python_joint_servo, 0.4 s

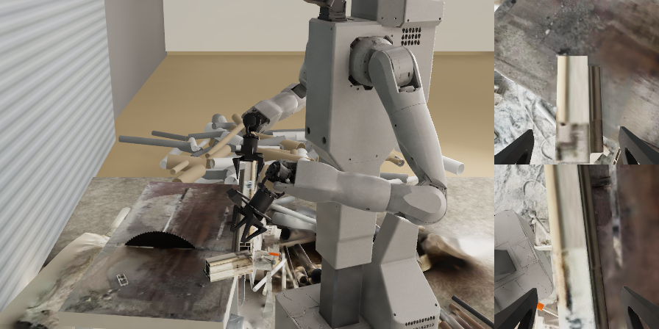R joints 19 -53 18 132 -6 -54 36, 326 -171 116, 25 42 -87, 88 -47 2, 69. L joints -7 32 -11 -118 68 54 -50, 515 271 125, 62 4 -79, 7 -100 0, 70. Camera 1018 1694 892, -33 -88 -34, -94 35 0
right.servo_j([0.326, -0.921, 0.307, 2.307, -0.099, -0.947, 0.628])
right.gripper.move(0.069)
left.servo_j([-0.124, 0.560, -0.187, -2.064, 1.187, 0.941, -0.873])
left.gripper.move(0.070)

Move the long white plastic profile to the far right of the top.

right.servo_j([0.099, -1.094, 0.554, 2.304, -0.307, -0.951, 0.502])
right.gripper.move(0.071)
left.servo_j([-0.077, 0.611, -0.240, -2.039, 1.314, 0.922, -0.950])
left.gripper.move(0.071)
